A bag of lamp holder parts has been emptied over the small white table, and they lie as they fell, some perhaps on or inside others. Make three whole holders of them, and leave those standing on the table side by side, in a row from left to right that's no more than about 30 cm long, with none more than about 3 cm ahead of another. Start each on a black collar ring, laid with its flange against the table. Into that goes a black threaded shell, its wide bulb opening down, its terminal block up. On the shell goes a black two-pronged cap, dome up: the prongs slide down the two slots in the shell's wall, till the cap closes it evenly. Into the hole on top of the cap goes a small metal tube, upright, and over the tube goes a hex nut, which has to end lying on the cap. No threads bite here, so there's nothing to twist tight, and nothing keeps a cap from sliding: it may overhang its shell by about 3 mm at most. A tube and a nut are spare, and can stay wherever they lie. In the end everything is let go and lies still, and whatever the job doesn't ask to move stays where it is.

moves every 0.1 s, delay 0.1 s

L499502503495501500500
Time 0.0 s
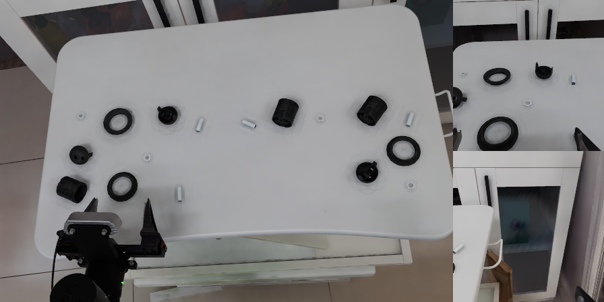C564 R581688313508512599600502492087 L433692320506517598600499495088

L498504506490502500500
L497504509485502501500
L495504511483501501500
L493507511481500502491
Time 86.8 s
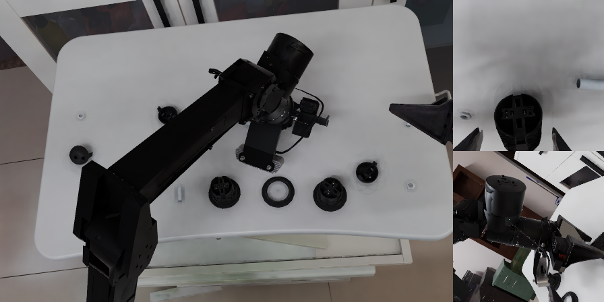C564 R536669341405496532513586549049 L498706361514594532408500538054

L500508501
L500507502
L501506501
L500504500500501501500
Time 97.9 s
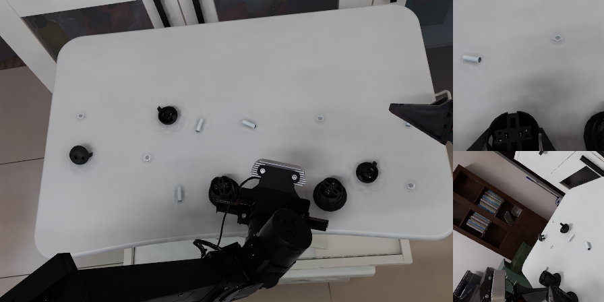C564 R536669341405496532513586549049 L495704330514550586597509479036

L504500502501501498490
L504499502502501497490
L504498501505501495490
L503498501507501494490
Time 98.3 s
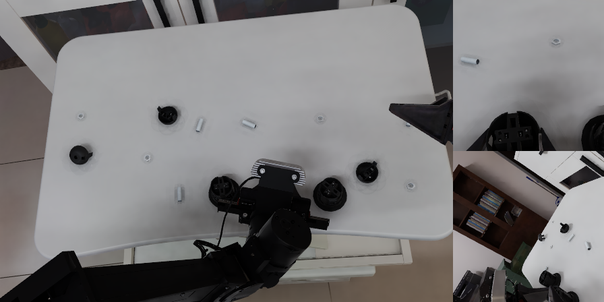C564 R536669341405496532513586549049 L496704331516547587598506479036

L501498500509500494490
L501498499509500493490
L501500499507501496490
L501502499504501498490
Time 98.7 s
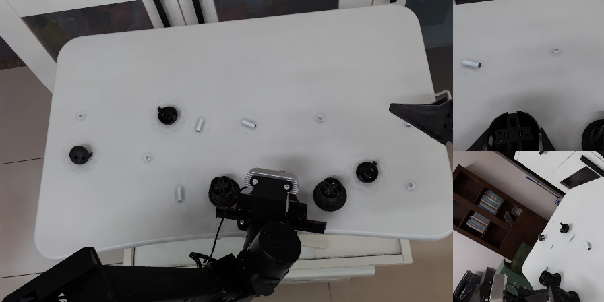C564 R536669341405496532513586549049 L495704330518538591598501480036

L500504498
L500506497502501500490
L500504499
L502501500
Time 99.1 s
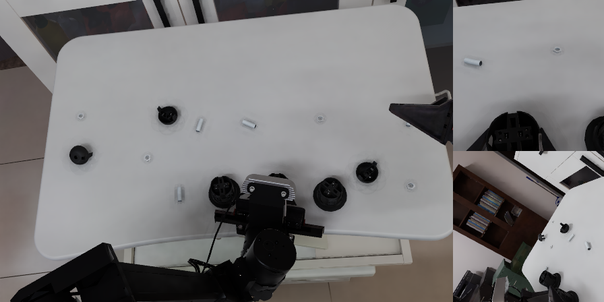C564 R536669341405496532513586549049 L494706330519535592598500480036

hold
hold
hold
hold
L500501500500501500515
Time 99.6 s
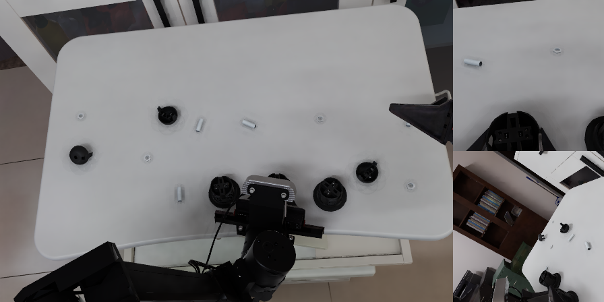C564 R536669341405496532513586549049 L494706330519534592598501480036

L499501499500500501515
L499496499499500501513
L499492499498500502500
L492483500499501501500
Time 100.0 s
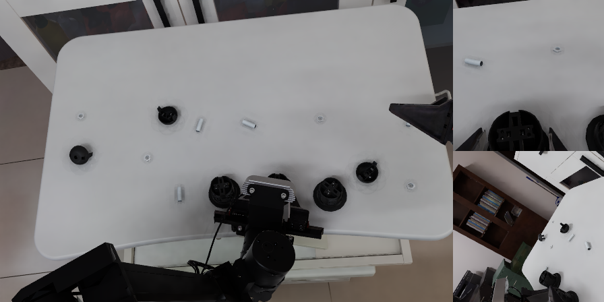C564 R536669341405496532513586549049 L494705329518535592598502480049

L483478500499502500500
L472484501499503500500
L466494502499504501500
L466501502499504502500
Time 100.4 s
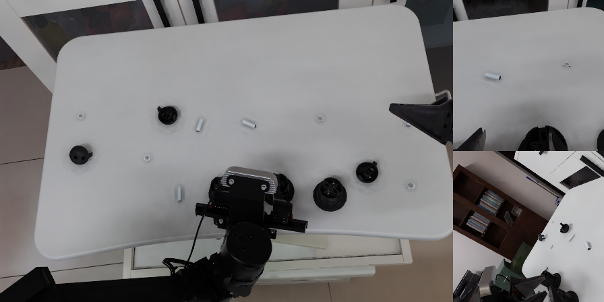C564 R536669341405496532513586549049 L484698330520535592598501478049

L468500502499504501500
L467500502499504500500
L466501501499504501500
L466502501498504501500
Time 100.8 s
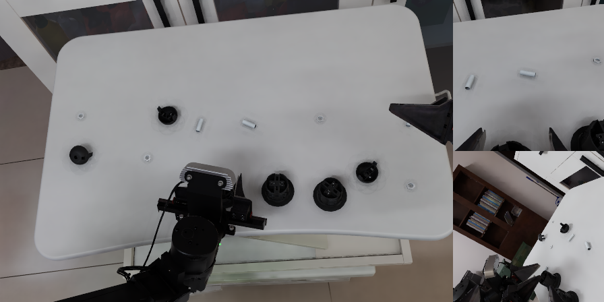C564 R536669341405496532513586549049 L470698332522535591597500476049

L466502501498504501500
L467503501499504501500
L468503501499504501500
L468502502500504500500
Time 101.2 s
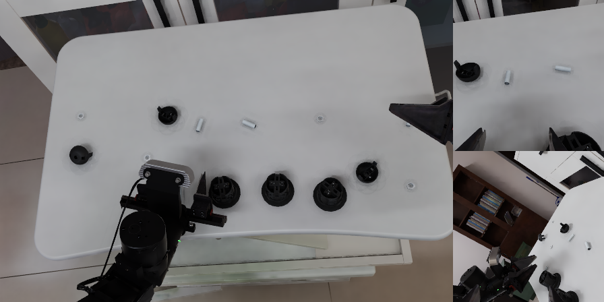C564 R536669341405496532513586549049 L455698334522536591597500476049

L467501502500504500500
L482501500500504500500
L482500501500503500500
L474501502
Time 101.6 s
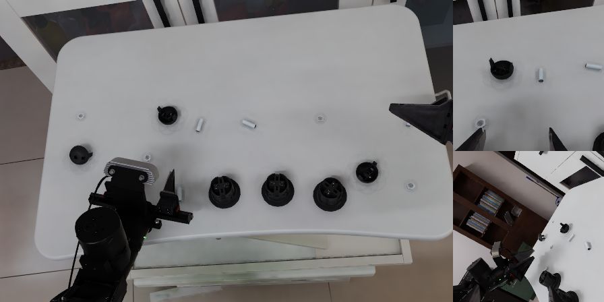C564 R536669341405496532513586549049 L445698335523535591597500475049

L469501503500501501500
L471500503
L469499504500502501500
L477498503
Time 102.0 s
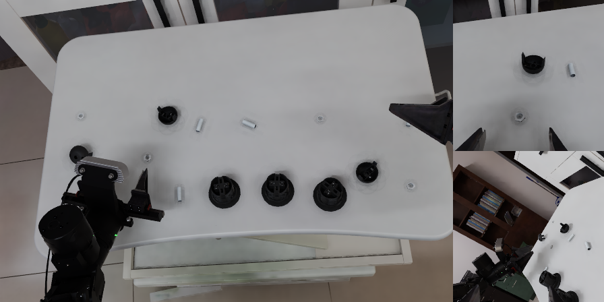C564 R536669341405496532513586549049 L430698337520536591598501478049

L478500503500502500500
L474501503500501500500
L471500503
L474498504501502501500
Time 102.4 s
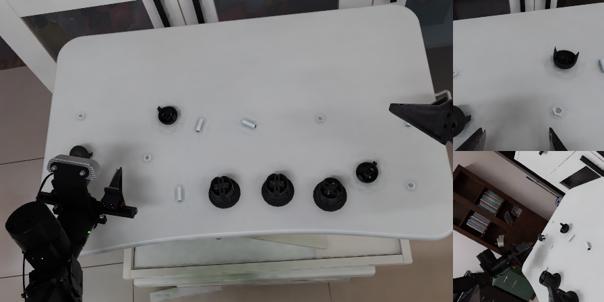C564 R536669341405496532513586549049 L419700338518538591598500480049

L478498504
L481499503500502500500
L484501502
L486501502
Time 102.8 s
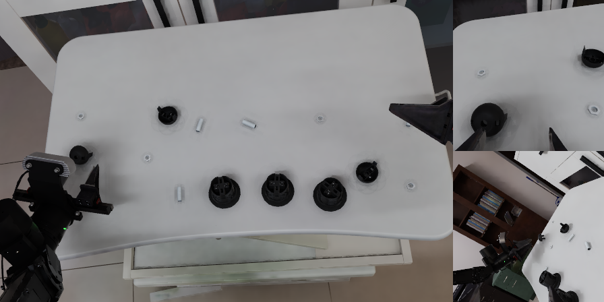C564 R536669341405496532513586549049 L410700340517538591598501481049

L492500501
L495499501500502500500
L496499502
L494500502
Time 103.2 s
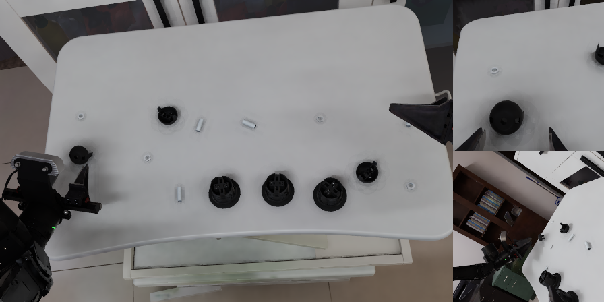C564 R536669341405496532513586549049 L406700341517538591598502481049

L497499501
L498499501
L497500502
L496500502500501499500
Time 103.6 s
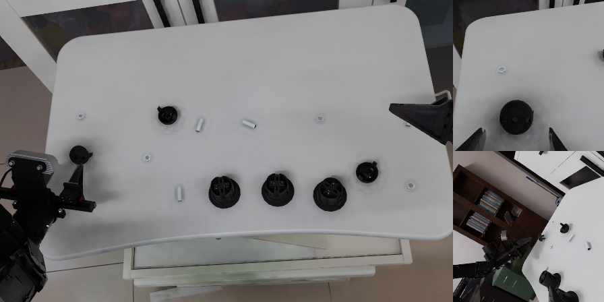C564 R536669341405496532513586549049 L403701341517539591598502481049

L498499501
hold
hold
L502499501
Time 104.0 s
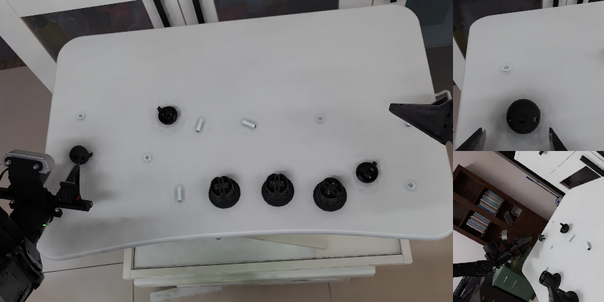C564 R536669341405496532513586549049 L402701342516539591598502481049

L502499501
L502499500
hold
hold
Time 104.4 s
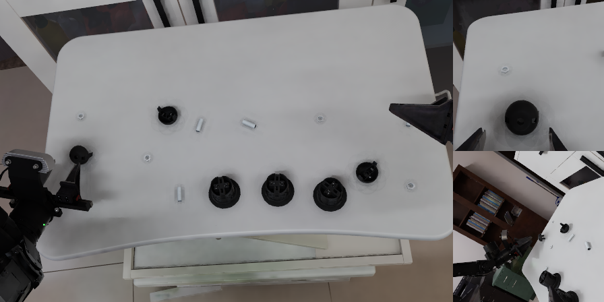C564 R536669341405496532513586549049 L403701342518539590598501480049

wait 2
L500501502
L500503504501500501500
L499505506
L499505506
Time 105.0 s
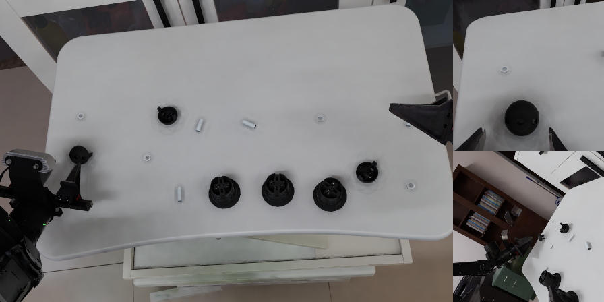C564 R536669341405496532513586549049 L403702342518538591598502480049

L500506505
L500506505500500501500
L499505503
L499505504
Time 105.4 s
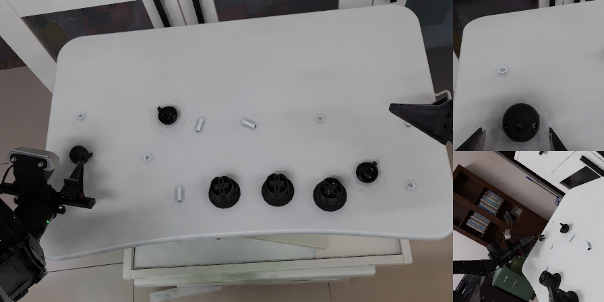C564 R536669341405496532513586549049 L403704344519538591598502479049

L499505505
L499506506
L499503504
L499503505
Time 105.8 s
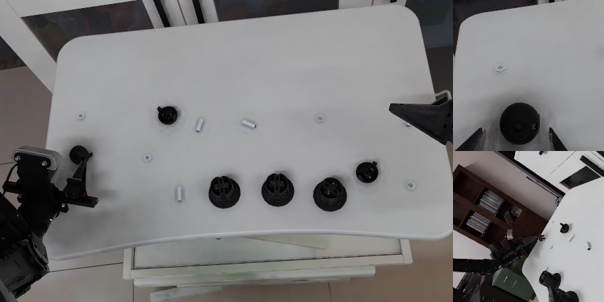C564 R536669341405496532513586549049 L403706345519538590598503478049

L499504506
L499506506
L499503504
L499503504
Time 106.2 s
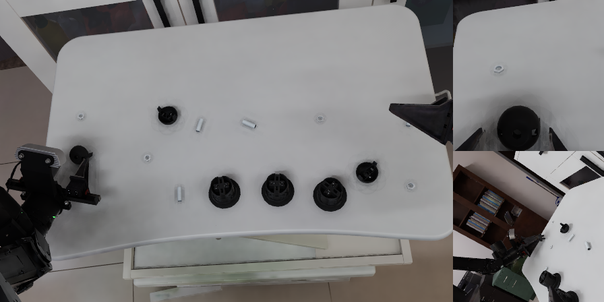C564 R536669341405496532513586549049 L404707347519538590598503478050

L500505505
L500506506
L499504504500499499500
L499503503
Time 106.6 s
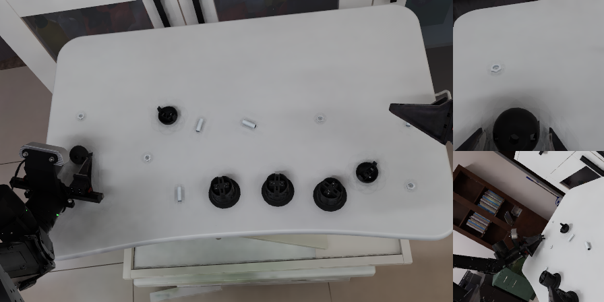C564 R536669341405496532513586549049 L404709349520538590597502478050

L500503502
L500503502
L500502501
L500501501499499500496
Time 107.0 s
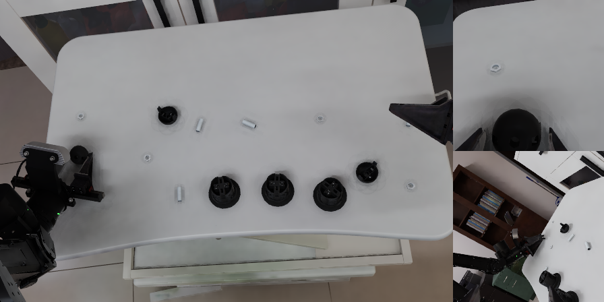C564 R536669341405496532513586549049 L404710349520538590598502478050

hold
L499501500499499500493
L499501500500499500495
L499500500500499500460
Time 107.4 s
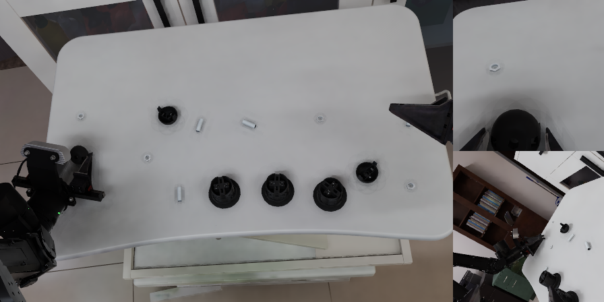C564 R536669341405496532513586549049 L404710349520538590598502478042

L500500499500500500460
L500501499500500500466
L500501499500500500466
L501501500500500500466
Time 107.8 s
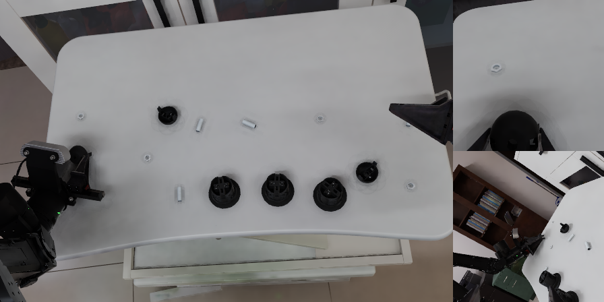C564 R536669341405496532513586549049 L404710349519538590598502478035

hold
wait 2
L503500496496502499490
L506499493493504499490
L518491489490509502490
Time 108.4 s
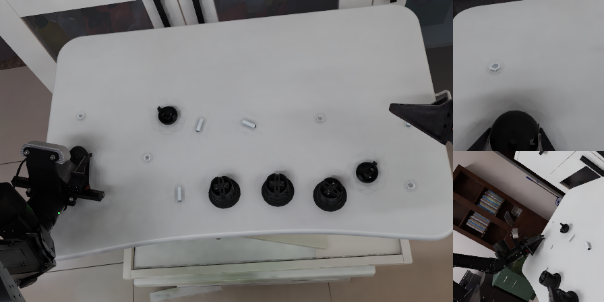C564 R536669341405496532513586549049 L405710349520540589597501478035

L529483487489514505490
L536481487491515507490
L537485486491513506490
L533487487493510506490
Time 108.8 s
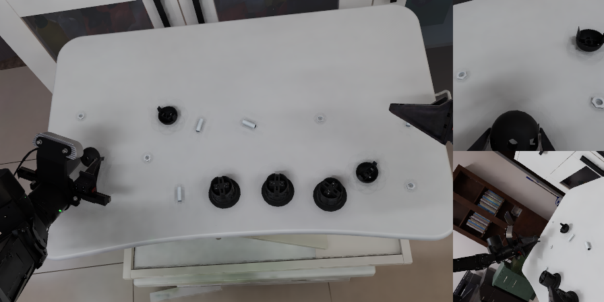C564 R536669341405496532513586549049 L415703344530551581593504463035

L532486489494509507490
L533487489494510507490
L532488490494510507490
L533489489494511507490
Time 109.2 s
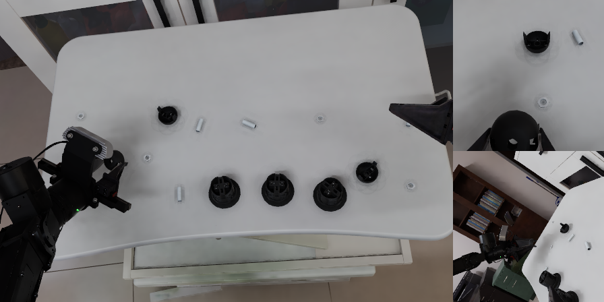C564 R536669341405496532513586549049 L427698340535559572587509451035

L534489488494512507490
L527490490495510506490
L527491490494511506490
L531490490493513508490
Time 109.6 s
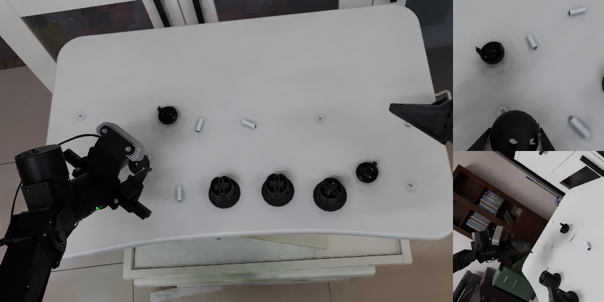C564 R536669341405496532513586549049 L440694336540568561577512437035

L522493493496510505490
L519495492495510506490
L523495491493513507490
L527492490492516508490
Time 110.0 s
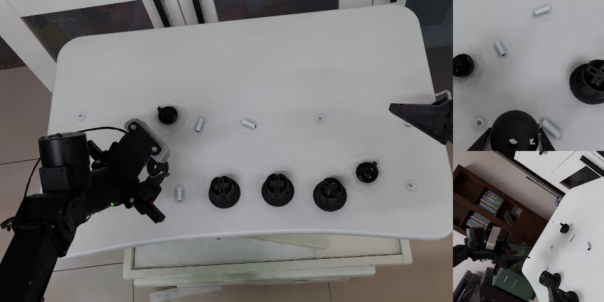C564 R536669341405496532513586549049 L450691333543575550564513425035

L524495489491516509490
L521496489491516509490
L520496489491516509490
L517497490491516509490
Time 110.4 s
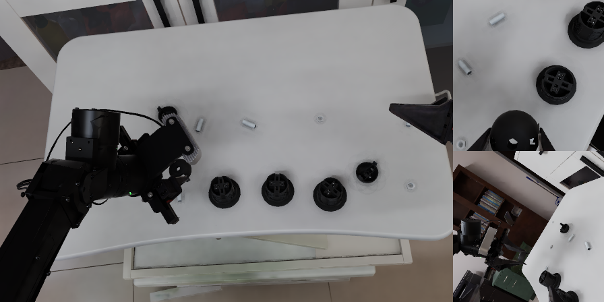C564 R536669341405496532513586549049 L458689330543583535549511413035

L515497491491516509490
L508498493494510506490
L507498493495510506490
L507498494494511506490
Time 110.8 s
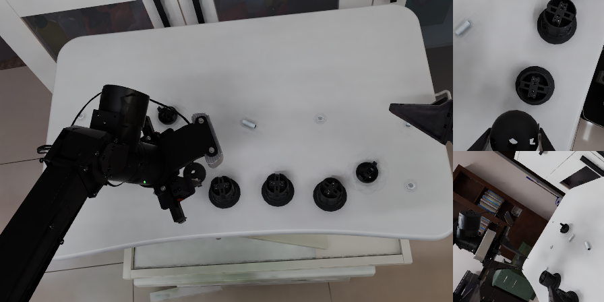C564 R536669341405496532513586549049 L463688328539590520532507405035

L507498494494511505490
L505499495495509504490
L506499497496508504490
L507498499497508504490
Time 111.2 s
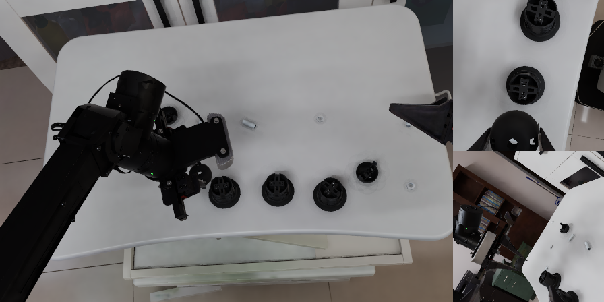C564 R536669341405496532513586549049 L466688327536593510520503402035

L506498499497507504490
L503498498498505502490
L500499498499502501490
L500498498
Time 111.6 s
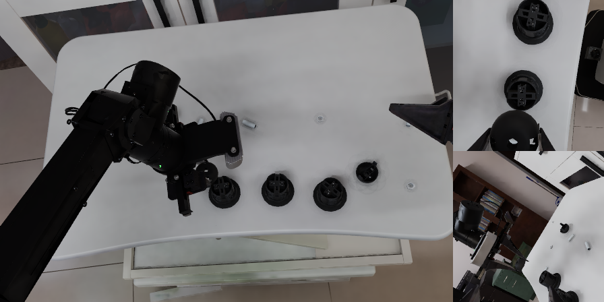C564 R536669341405496532513586549049 L468688328534594507514502401035

L500498498
L500498498
L500498498
L500499498
L500499499
hold
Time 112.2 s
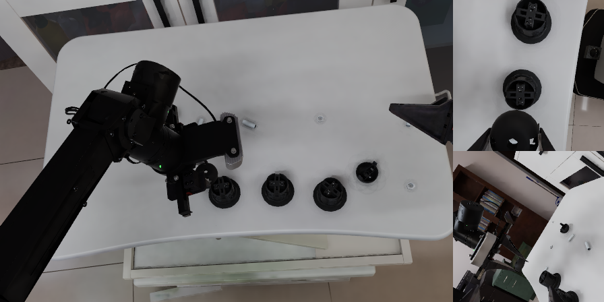C564 R536669341405496532513586549049 L468687327533594506514501401035

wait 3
L501502501
L502504502500499501490
L503507503500499502490
L503510503
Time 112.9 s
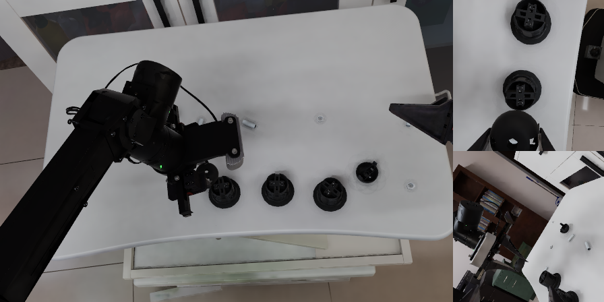C564 R536669341405496532513586549049 L468688327533594507513502401035

L503513502499499503490
L503513502499499503490
L503512502499499503490
L502512502499498503490
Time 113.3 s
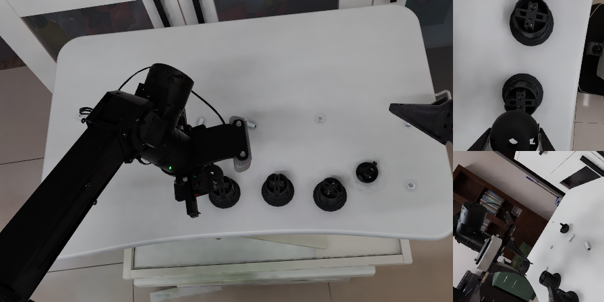C564 R536669341405496532513586549049 L470691328530595506513502401035

L502512502499498503490
L502512502499499503490
L502513502499499504490
L502513501499499504490
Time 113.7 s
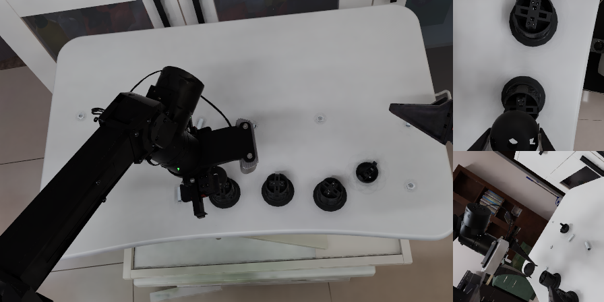C564 R536669341405496532513586549049 L470694328527596506514502401035

L502513501499498504490
L501512501499498504490
L501510500
L500508500
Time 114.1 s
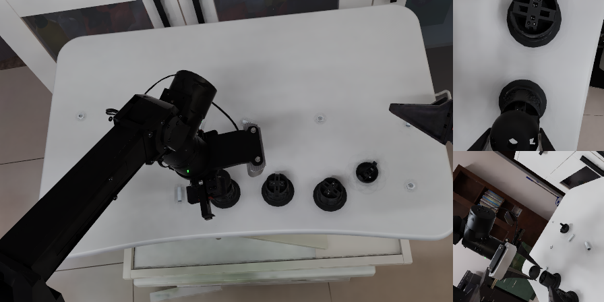C564 R536669341405496532513586549049 L471698329522597505514502401035

L500506500
L499506500
L499505500
L500505500
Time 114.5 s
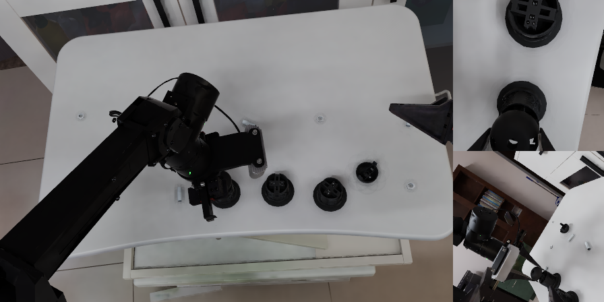C564 R536669341405496532513586549049 L471699328522597505514502401035

L500505500
L500505500
L500505500
L500505500
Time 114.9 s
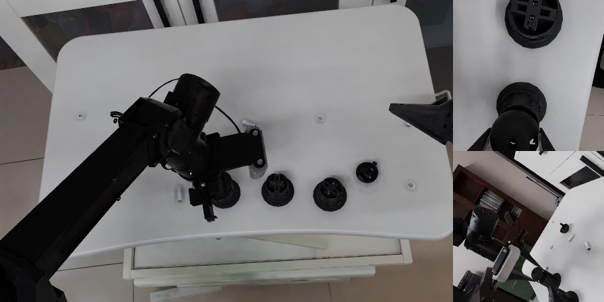C564 R536669341405496532513586549049 L472700328522597506514502401035

L501505501499500499490
L501504501
L502504500500500496490
L502503500501500494490
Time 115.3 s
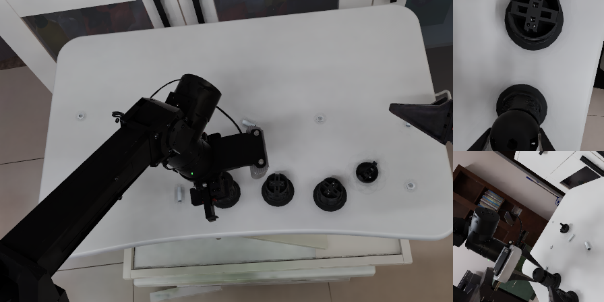C564 R536669341405496532513586549049 L472700329523597505514502401035

L502502501502501490490
L503500502502501488490
L501502501502501488490
L500503500502500488490
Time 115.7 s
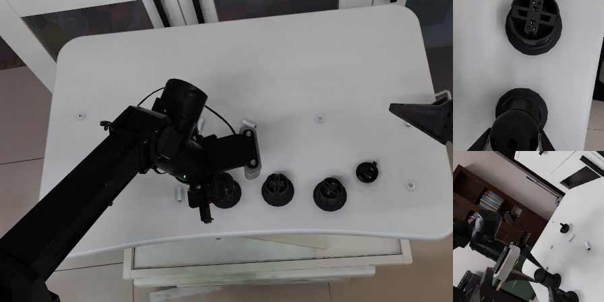C564 R536669341405496532513586549049 L472701329535594506514502401035

L499503499501500492490
L499502499500500495490
hold
hold
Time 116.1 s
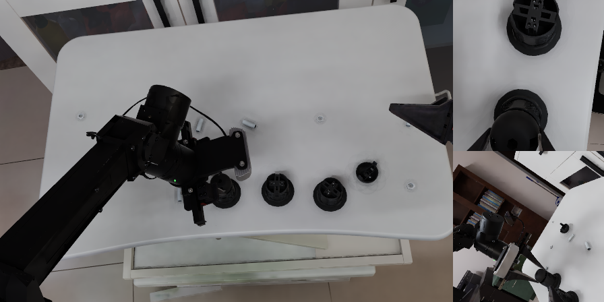C564 R536669341405496532513586549049 L471702328541591507515501401035

hold
hold
hold
hold
